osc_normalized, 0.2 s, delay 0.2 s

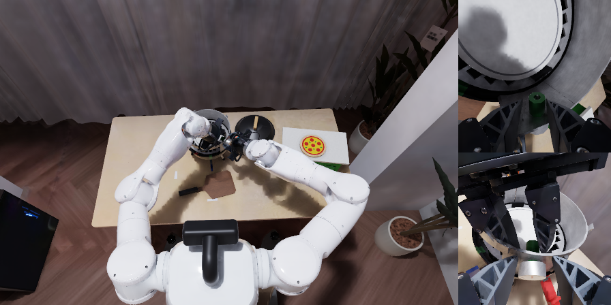R 558 -50 183, 60 58 -56, 79 -56 26, 41. L 569 -27 179, 25 -45 -86, 70 -53 48, 27. Camera -100 -43 1224, 50 -1 -87, -3 -100 -1

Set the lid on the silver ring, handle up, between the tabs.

[-0.038, -0.128, 0.152, 0.019, 0.028, -0.173, 0.02, -0.069, 0.136, 0.263, -0.003, -0.005, 0.001, 0.37]
